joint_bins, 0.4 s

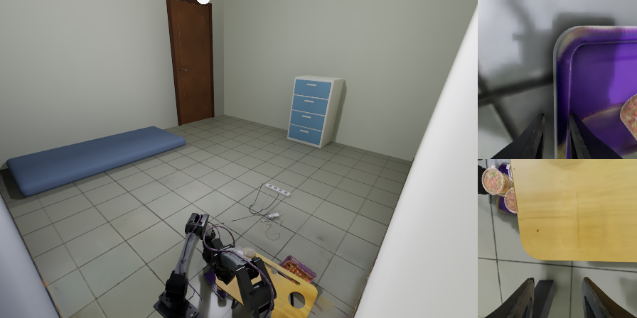R joints 64 107 76 -44 8 69, 198 116 89, 24 17 -96, -9 -98 -19, 40. L joints 25 160 97 -37 11 41, 365 367 -199, -8 -24 -97, -24 -94 26, 21. Camera -334 -338 1061, 73 52 -44, 58 -82 0

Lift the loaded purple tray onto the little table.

128 128 128 128 128 128 112 128 128 127 129 128 128 5
